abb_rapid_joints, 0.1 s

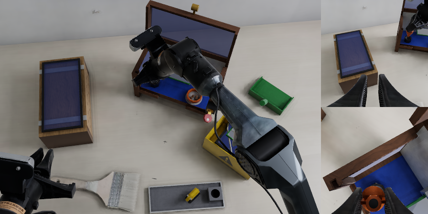R joints 29 140 -132 1 58 -2, 526 -13 126, 43 25 -87, 50 -86 0, 26. L joints -14 45 -35 -3 25 4, 258 226 281, 85 -24 -47, -29 -96 -2, 14. Camera 4 33 950, 44 -6 -89, -13 -99 0
T_ROB_R: MoveAbsJ [28.9,140.2,-131.6,1.4,58.0,-2.2], vmax, fine, tool0;
T_ROB_R: g_MoveTo 25.6;
T_ROB_L: MoveAbsJ [-13.8,45.2,-35.2,-3.1,25.0,4.0], vmax, fine, tool0;
T_ROB_L: g_MoveTo 14.0;

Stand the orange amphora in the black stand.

T_ROB_R: MoveAbsJ [28.6,139.8,-131.4,1.5,58.1,-2.3], vmax, fine, tool0;
T_ROB_R: g_MoveTo 21.1;
T_ROB_L: g_MoveTo 12.6;
